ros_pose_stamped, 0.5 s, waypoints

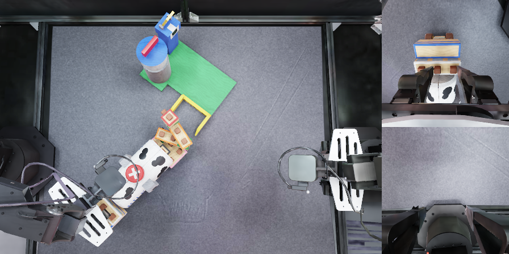R -9 -303 192, 1 0 -100, 100 -1 1, 52. L -97 216 141, 0 -2 -100, 71 70 -2, 45. Camera 2 -9 844, 12 0 -99, 0 -100 0
right_pose: {position: {x: -0.0093, y: -0.3032, z: 0.1925}, orientation: {x: 0.710, y: 0.704, z: 0.001, w: 0.003}}
right_gripper: {position: 0.0523}
left_pose: {position: {x: -0.0969, y: 0.2155, z: 0.1410}, orientation: {x: 0.384, y: 0.923, z: -0.011, w: 0.004}}
left_gripper: {position: 0.0449}

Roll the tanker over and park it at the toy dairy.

right_pose: {position: {x: -0.0092, y: -0.3033, z: 0.1924}, orientation: {x: 0.710, y: 0.704, z: 0.000, w: 0.004}}
right_gripper: {position: 0.0540}
left_pose: {position: {x: -0.1078, y: 0.2082, z: 0.1369}, orientation: {x: 0.330, y: 0.944, z: -0.004, w: 0.002}}
left_gripper: {position: 0.0000}
